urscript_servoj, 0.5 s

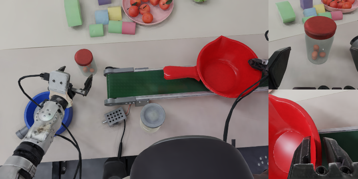R joints -34 -63 -3 25 54 63 29, 336 -314 129, 63 27 -73, 1 -94 -34, 17. L joints -19 64 -39 8 -62 -12 -4, 355 208 91, 88 -33 -33, -35 -94 0, 84. Camera 75 50 730, 32 -2 -95, -6 -100 0
servoj([-0.5896, -1.0982, -0.0446, 0.4363, 0.9422, 1.0943, 0.5104]) # right
rq_move(203) # right
servoj([-0.3242, 1.1179, -0.6768, 0.1480, -1.0890, -0.2013, -0.0674]) # left
rq_move(2) # left

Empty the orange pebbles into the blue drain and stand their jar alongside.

servoj([-0.5858, -1.1029, -0.0369, 0.4429, 0.9283, 1.0900, 0.5097]) # right
rq_move(128) # right
servoj([-0.3264, 1.1191, -0.6770, 0.1519, -1.0943, -0.1864, -0.0613]) # left
rq_move(1) # left
